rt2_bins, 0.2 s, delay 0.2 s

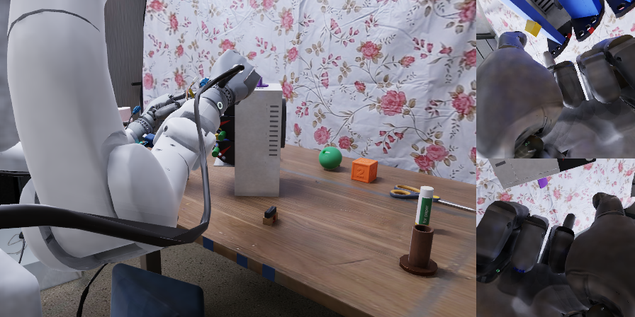R 419 -34 310, 62 73 -30, -75 44 -49, 33, tips -58 -147 230, -57 -189 230, -25 -142 131, -7 -151 124, 12 -154 121. L 497 108 239, 60 -78 15, 79 61 0, 31, tips -53 146 227, -55 186 227, -20 145 129, -1 149 123, 18 154 119. Camera -250 -674 394, 72 63 -28, 66 -75 0

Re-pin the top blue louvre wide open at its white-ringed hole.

0 132 132 107 147 139 106 169 128 128 128 128 128 128 128 128 128 128 128 128 128 128 128 128 128 128 128 128 128 175 128 128 128 128 128 128 128 128 128 128 128 128 128 128 128
